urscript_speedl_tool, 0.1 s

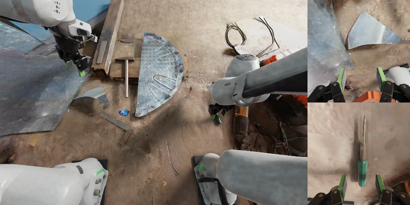R 362 681 206, 8 94 -33, 97 0 25, 59. L -343 498 355, -18 93 -32, 87 0 -49, 64. Camera 710, 1 93 38, 100 -2 0

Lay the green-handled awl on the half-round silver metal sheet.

speedl(in_tool([0.001, 0.000, -0.005, 0.00, 0.00, 0.00]), a=5) # right
rq_move(85) # right
speedl(in_tool([-0.058, 0.236, 0.128, 0.00, 0.00, 0.00]), a=5) # left
rq_move(68) # left
